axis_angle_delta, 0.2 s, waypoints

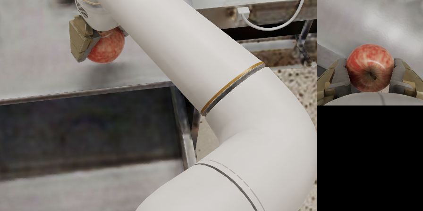R 688 -14 80, 17 10 -98, 51 -86 0, 83. Camera 155 -57 687, 53 -6 -84, -12 -99 0

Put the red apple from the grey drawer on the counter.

position: 3.0 0.6 -2.4; rotation: -0.47 0.88 -0.02 0.5; gripper: 4.2
